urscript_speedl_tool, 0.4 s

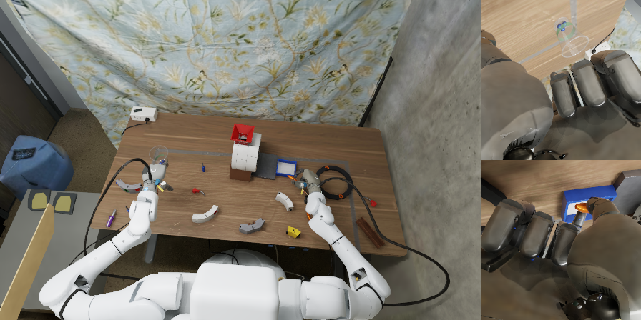R 277 1255 696, -46 83 30, -60 -4 -80, 8, tips -30 -163 230, -30 -179 230, -9 -152 134, 12 -153 130, 32 -157 124. L -316 1138 622, -9 97 24, -31 -26 92, 95, tips -66 118 226, -70 232 225, -23 155 128, -2 156 126, 18 164 119. Camera 1329, 1 84 54, 100 -1 0

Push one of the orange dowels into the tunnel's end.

speedl(in_tool([-0.091, -0.066, 0.035, -0.10, 0.01, -0.19]), a=5) # right
rq_move(255) # right
set_thumb([0.000, 0.000, 0.000]) # right
set_index([0.000, 0.000, 0.000]) # right
set_middle([0.000, 0.000, 0.000]) # right
set_ring([0.000, 0.000, 0.000]) # right
set_little([0.000, 0.000, 0.000]) # right
speedl(in_tool([0.000, 0.000, 0.000, 0.00, 0.00, 0.00]), a=5) # left
rq_move(0) # left
set_thumb([0.000, 0.000, 0.000]) # left
set_index([0.000, 0.000, 0.000]) # left
set_middle([0.000, 0.000, 0.000]) # left
set_ring([0.000, 0.000, 0.000]) # left
set_little([0.000, 0.000, 0.000]) # left
